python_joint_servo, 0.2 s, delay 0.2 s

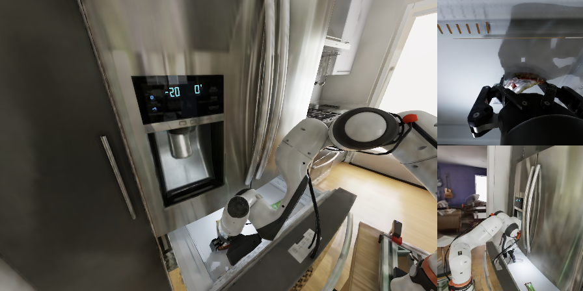R joints -8 52 32 -109 -80 148 94, 582 251 -185, 30 -8 -95, 19 98 -2, 84. Camera 265 549 514, 67 -61 -41, -68 -73 -3
arm.servo_j([-0.133, 0.901, 0.554, -1.902, -1.393, 2.589, 1.639])
arm.gripper.move(0.084)

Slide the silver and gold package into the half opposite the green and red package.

arm.servo_j([-0.144, 0.912, 0.575, -1.882, -1.344, 2.573, 1.570])
